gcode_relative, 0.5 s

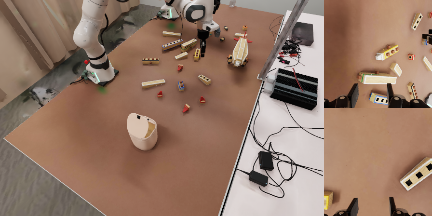R 565 -129 130, 13 -8 -99, 39 -91 13, 49. L 479 273 237, -1 -68 -73, 1 -73 68, 45. Camera 861 -1146 848, -33 52 -78, 87 50 -3

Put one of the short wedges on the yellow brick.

T1 G91 G1 X32.3 Y-57.8 Z-8.1 A5.3 B-4.1 C-34.6 S49.6
T2 G91 G1 X0.0 Y0.0 Z0.0 A0.0 B0.0 C0.0 S44.9
